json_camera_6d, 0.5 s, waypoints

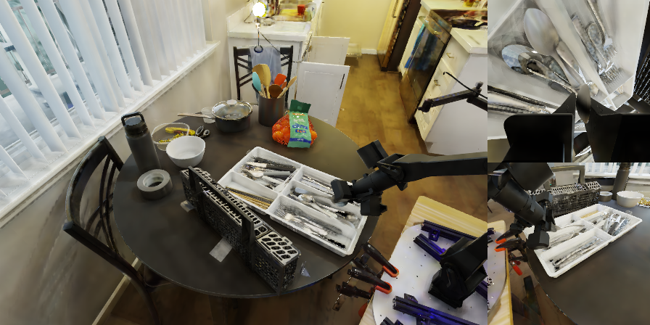R 304 122 827, -50 48 73, -86 -13 -50, 3. Camera 721, -2 -76 -65
{"arm": {"position": [0.304, 0.122, 0.827], "rotation": [0.144, 0.870, -0.471, -0.857, -0.129, -0.500], "gripper": 0.003}}

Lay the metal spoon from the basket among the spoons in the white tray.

{"arm": {"position": [0.304, 0.140, 0.838], "rotation": [0.145, 0.870, -0.471, -0.858, -0.126, -0.498], "gripper": 0.000}}
